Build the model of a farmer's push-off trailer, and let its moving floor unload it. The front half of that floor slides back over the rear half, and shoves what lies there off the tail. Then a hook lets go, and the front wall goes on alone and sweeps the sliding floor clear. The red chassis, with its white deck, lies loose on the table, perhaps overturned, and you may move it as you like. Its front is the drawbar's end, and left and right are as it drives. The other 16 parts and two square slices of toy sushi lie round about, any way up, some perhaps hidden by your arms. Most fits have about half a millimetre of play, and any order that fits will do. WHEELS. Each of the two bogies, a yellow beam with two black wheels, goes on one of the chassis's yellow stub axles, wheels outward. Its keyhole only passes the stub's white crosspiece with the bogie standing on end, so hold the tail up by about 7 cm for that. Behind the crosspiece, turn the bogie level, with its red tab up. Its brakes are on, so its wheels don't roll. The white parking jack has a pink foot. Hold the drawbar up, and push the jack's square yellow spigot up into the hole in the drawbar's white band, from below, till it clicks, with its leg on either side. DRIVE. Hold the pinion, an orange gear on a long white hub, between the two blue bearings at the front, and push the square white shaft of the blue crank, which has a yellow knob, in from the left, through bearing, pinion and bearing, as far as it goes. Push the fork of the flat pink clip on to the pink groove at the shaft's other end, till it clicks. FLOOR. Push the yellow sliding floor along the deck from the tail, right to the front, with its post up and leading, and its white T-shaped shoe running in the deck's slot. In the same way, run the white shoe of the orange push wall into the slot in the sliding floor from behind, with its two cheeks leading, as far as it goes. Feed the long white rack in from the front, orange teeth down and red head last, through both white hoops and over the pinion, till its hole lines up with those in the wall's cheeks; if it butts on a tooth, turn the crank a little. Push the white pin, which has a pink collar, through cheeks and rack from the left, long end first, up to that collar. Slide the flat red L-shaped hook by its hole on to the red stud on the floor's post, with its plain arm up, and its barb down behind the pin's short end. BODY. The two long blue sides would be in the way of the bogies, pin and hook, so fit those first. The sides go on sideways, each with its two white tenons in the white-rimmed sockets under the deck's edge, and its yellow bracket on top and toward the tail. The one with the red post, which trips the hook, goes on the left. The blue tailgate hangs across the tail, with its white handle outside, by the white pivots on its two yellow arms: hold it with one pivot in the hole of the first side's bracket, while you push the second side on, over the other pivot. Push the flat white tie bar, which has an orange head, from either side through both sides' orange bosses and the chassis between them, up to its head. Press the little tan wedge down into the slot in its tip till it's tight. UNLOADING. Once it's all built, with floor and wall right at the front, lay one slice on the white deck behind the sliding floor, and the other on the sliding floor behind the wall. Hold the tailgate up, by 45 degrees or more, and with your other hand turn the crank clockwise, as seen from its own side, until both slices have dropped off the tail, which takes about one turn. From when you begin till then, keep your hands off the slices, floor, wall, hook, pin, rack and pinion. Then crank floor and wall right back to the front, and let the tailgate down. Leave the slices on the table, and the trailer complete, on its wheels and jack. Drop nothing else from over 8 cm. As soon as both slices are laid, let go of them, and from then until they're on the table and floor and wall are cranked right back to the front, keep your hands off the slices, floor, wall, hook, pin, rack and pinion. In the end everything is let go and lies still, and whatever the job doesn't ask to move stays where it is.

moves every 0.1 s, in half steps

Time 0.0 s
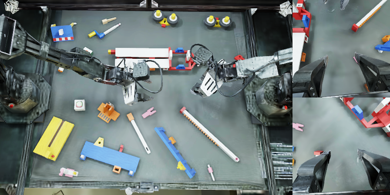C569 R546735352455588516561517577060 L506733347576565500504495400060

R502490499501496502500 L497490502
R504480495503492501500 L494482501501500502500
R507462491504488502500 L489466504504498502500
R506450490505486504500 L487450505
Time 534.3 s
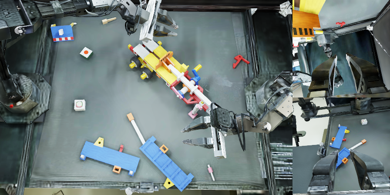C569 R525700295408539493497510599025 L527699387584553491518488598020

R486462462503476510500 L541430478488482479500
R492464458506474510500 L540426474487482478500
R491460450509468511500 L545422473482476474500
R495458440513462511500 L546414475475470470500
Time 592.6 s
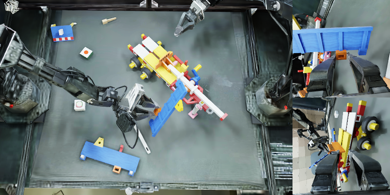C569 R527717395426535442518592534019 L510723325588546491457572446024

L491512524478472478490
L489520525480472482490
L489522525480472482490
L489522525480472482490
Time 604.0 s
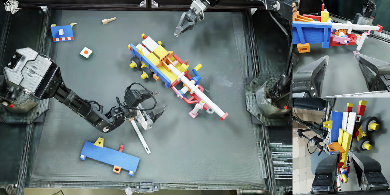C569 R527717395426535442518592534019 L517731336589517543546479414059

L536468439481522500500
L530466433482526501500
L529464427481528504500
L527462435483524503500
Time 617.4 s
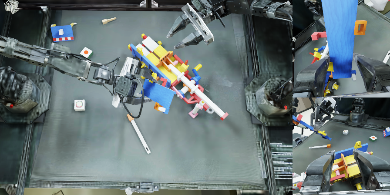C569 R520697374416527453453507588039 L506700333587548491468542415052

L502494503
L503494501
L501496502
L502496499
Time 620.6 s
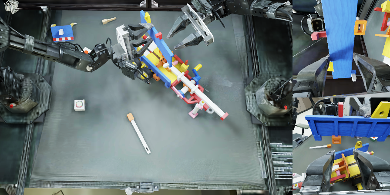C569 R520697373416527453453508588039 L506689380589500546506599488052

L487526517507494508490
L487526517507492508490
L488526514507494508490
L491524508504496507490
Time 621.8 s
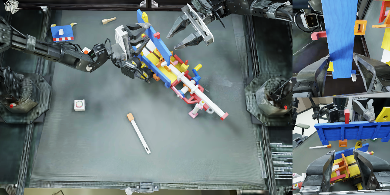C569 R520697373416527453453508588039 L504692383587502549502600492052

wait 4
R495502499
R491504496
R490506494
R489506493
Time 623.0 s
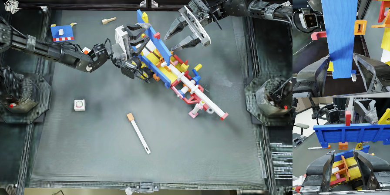C569 R517698372416527453453507588039 L504692383587502549502600492052

R486510492
R484510493
R484510493
R486510492
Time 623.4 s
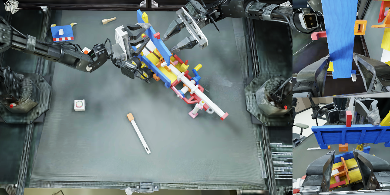C569 R515698371416527453453506588039 L504692383587502549502600492052

R486510492
R486512492
R486510492
R486510492
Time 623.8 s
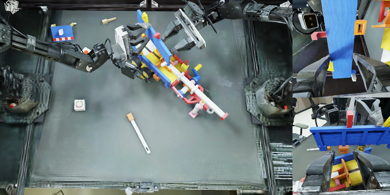C569 R513699370416527453453506588039 L504692383587502549502600492052

R483510491
R484510493
R490510494
R493508497
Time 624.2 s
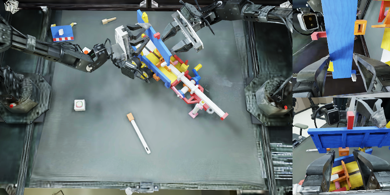C569 R512699369416527453453506588039 L504692383587502549502600492052

R497506499
R497506499
R499508498
R496508498
R498506497
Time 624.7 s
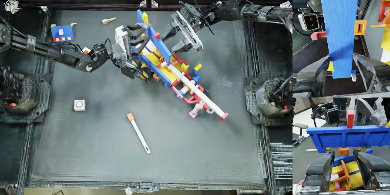C569 R511700369416527453453506588039 L504692383587502549502600492052

hold
hold
hold
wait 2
R500500500500500500460
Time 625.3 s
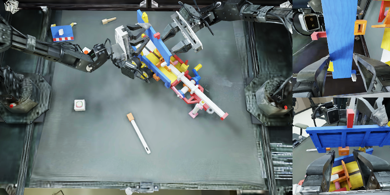C569 R511700369416527452452507588032 L504692383587502549502600492052

R500500500500500500460
R500500500500500500474
R500498500500500500477
R499498503500500500477
R500498500500500500477
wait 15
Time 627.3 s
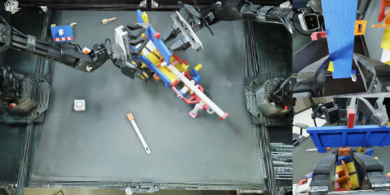C569 R511700369416527452452507588024 L504692383587502549502600492052

L500500500499500498514
L500502500500500500509
L500500500500500500508
hold
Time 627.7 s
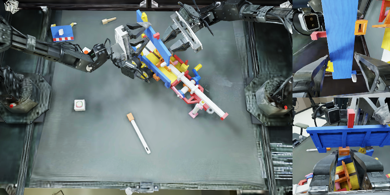C569 R511700368416527452452506587024 L504692383587502549502600492059

R502500503
R500500504
R502502503
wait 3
L486500492
L475500485
L465496477
L463496473
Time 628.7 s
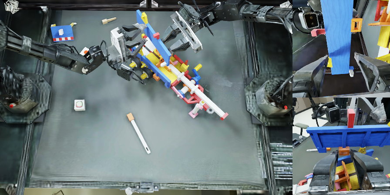C569 R511700368416527452452506587024 L500693381587503549502600492059

L461496477
L461494477
L464496479
L470496481
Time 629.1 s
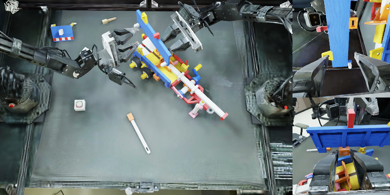C569 R511700368416527452452506587024 L493692378587502549502600492059

R508500509503498501490 L463502492494492494467
R513502518505498501490 L457510502488484491467
R520506530509494504490 L452516510480476486480
R523510535511492503490 L448518515475472485500
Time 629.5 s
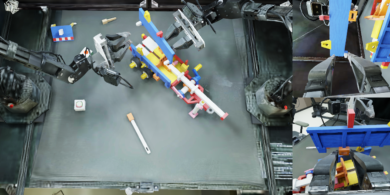C569 R514701371417527451450503587024 L486694378581502558509598484027

R532514542513490502490 L447520517473470481500
R536518548514490503490 L447520520473470481500
R545528552513488502490 L448522522474470483500
R550534552511488498490 L448524522472470484500
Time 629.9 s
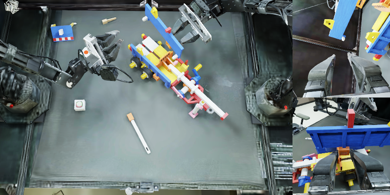C569 R521705379420529448445497583024 L477697382569505572525592471027

R535526535506492499490 L464518514482480490500
R536528532503490498490 L468514512485482490500
R543538533502488499490 L465516512482482490500
R542536531501490497490 L467514511483482491500
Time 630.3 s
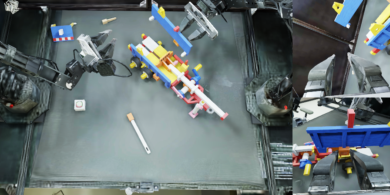C569 R528710383423531444440496580024 L472699384561508579534587465027

R547540532498492497490 L463514513482480490500
R551544528496490498490 L458518516478478487500
R539536523497490499490 L468514512484482489500
R540534520496492498490 L463514513482480490500
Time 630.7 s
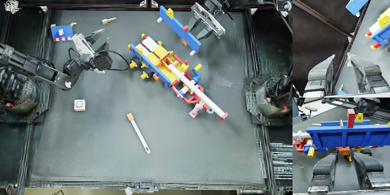C569 R537717388426530440437499577024 L465702387550515585546579459027

R541538515493492497490 L458518516478476487500
R541538515493492497490 L453522519474472483500
R538534512492494498490 L450522521474470483500
R523520507497494499490 L450520521474470483500
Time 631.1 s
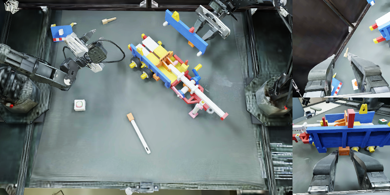C569 R544723390428528436434503575024 L457706390538524589560567456027

R509508504 L449520524474468483500
L451520523472470484500
L452520522471470482500
L453518523473470481500
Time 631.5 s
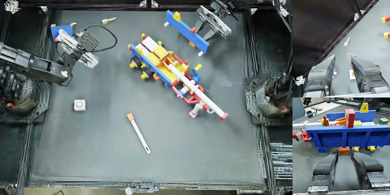C569 R544723390429528435434503575024 L447710393524537590574553459027

L453518523473468481500
L455518522473470481500
L457518521473470481500
L457518521473470481500
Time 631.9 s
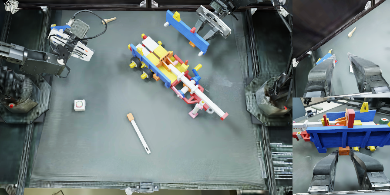C569 R544724391429528435433503574024 L438714396511550586587537467027

L457518521471470482500
L458516523473470481500
L458516523473470481500
L458518523474472483500
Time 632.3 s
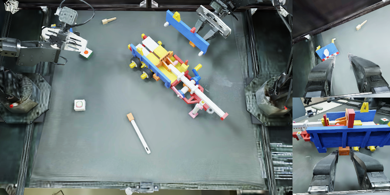C569 R544724391429528435433503574024 L430718399502564577595522480027

L458518523473472481500
L459518522473472481500
L458516523473470481500
L458518523472472484500
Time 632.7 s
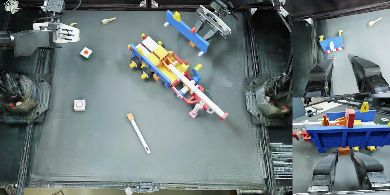C569 R544724391429528435433503574024 L421722402496577564599509495027

L461518524474472483500
L476510519483482487500
L485514518489486490500
L492516519490492492500
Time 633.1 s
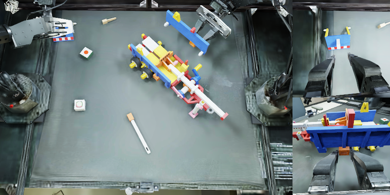C569 R544724391429528435433503574024 L416725404495584554600502507027

L488520519490492494500
L491518517492494495500
L498516515
L503514512
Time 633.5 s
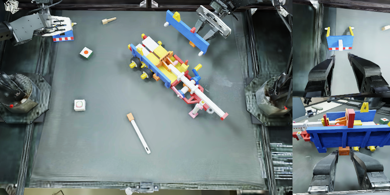C569 R544724391429528435433503574024 L414727406495586551599498512027

L502516511
L499518510
L498520508
L495522508
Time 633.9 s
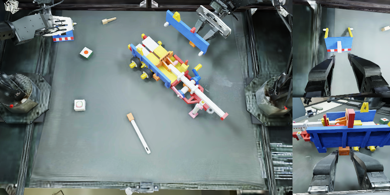C569 R544724391429528435433503574024 L415729408496586551599498511027

L495518503
L495512503
L496510500
L496508500
L496508500
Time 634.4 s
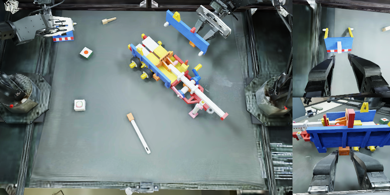C569 R544724391429528435433503574024 L415730408496586551599498511027

L496508500
L496506500
L498504501
hold
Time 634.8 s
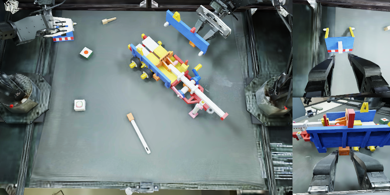C569 R544724391429528435433503574024 L414731408495586551599499511027

hold
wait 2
L500504504
L498510508
L496510509
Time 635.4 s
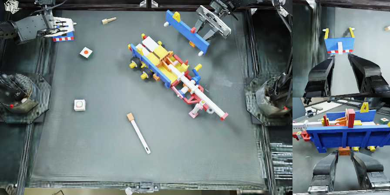C569 R544724391429528435433503574024 L414732409495586551599499510027

L496512509498498501500
L496512509
L499510510
L499508510
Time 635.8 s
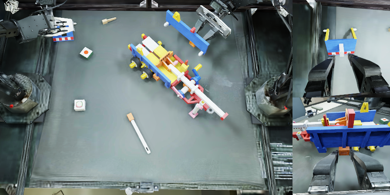C569 R544724391429528435433503574024 L413734410494586550599500511027

L500510512
L499510510
L499510510
L501510509
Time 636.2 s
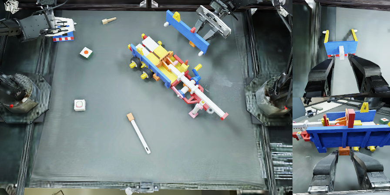C569 R544724391429528435433503574024 L413736412494586550599500511027

L501510509
L501510509
L498514508
L498512508
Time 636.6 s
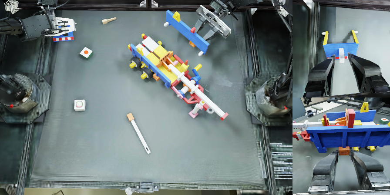C569 R544724391429528435433503574024 L413738413495586550599500511027

L498508504
hold
hold
hold
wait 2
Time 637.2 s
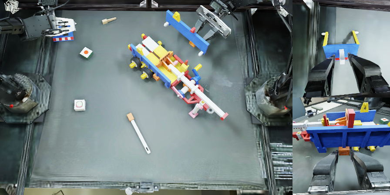C569 R544724391429528435433503574024 L413739413494586550599500511027

L499500498498500501473
L500498500500500500473
L501498502500500500486
L501498502500500500490
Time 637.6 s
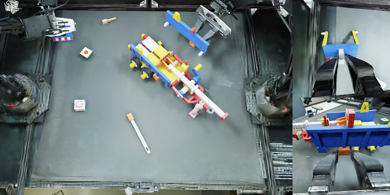C569 R544724391429528435433503574024 L413739413494586550599500511010

L501498502500500500490
L501498502500500500490
hold
hold
hold
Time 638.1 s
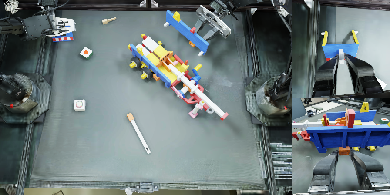C569 R544724391429528435433503574024 L413739413494586550599500511010

hold
L501488502
L501478502
L501462502
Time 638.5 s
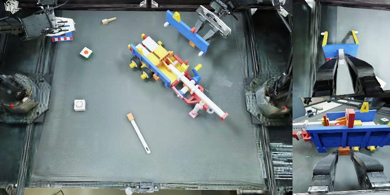C569 R544724391429528435433503574024 L413738413494587549599501511010

L505450504
L522448510508502493490
L539448514513506487490
L565456519518512480490
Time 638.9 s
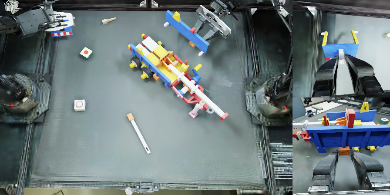C569 R544724391429528435433503574024 L415730414497585552599497511010

L582466521521516476490
L570476516517516481490
L573478513515518482490
L582478512513520478490
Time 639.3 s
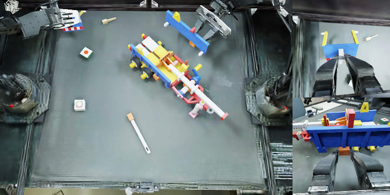C569 R544724391429528435433503574024 L426727417511580560599484503011

L585480510513522478490
L589478505513524478490
L592476501512524477490
L587476497511524479490
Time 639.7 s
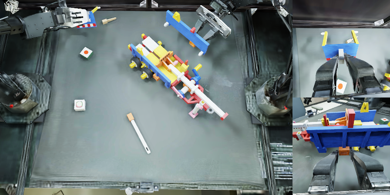C569 R544724391429528435433503574024 L440724418528573562595472490011

L587474494509528480490
L591472492509530480490
L584472492508528481490
L583470487506530483490
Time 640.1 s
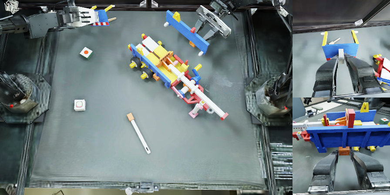C569 R544724391429528435433503574024 L451720418543567560590463477011

L586466484508532481490
L575468485506526483490
L578466482506530483490
L581462480512532481490
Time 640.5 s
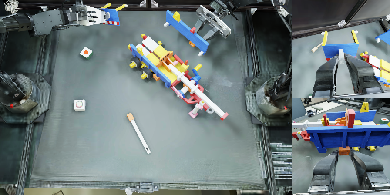C569 R544724391429528435433503574024 L465716415559559555580456460011

L561468485506528487490
L544476488503520493490
L549468485507528496490
L568456481515542494490
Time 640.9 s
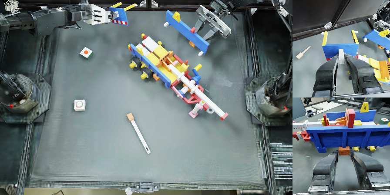C569 R544724391429528435433503574024 L473711413570554548572452449011

L573450475519550493490
L570450477518546491490
L560450480518544491490
L557450482521544492490
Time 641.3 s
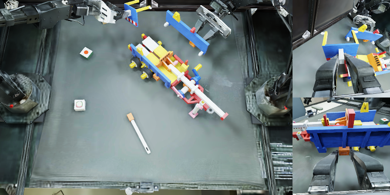C569 R544724391429528435433503574024 L484704409583546532552456427011

L547452486523542491490
L543454486524542493490
L537456487522540494490
L533456489525540495490
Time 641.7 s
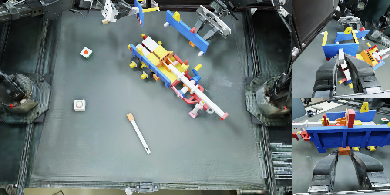C569 R544724391429528435433503574024 L491698407590540516531466411011

L527462491525540495490
L521466492525540495490
L516470495524540497490
L511474496524540497490
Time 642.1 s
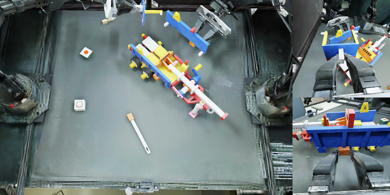C569 R544724391429528435433503574024 L494694406592538499508479402011

L510480497524540497490
L506482499522540498490
L503488501521540499490
L500492500521542499490
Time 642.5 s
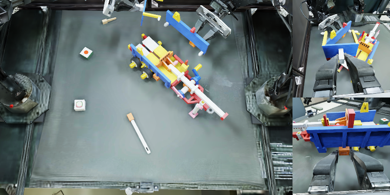C569 R544724391429528435433503574024 L495693406590540482484493402011

L499500498518542499490
L496506500516544500490
L494518501512544500490
L489526502509544499490
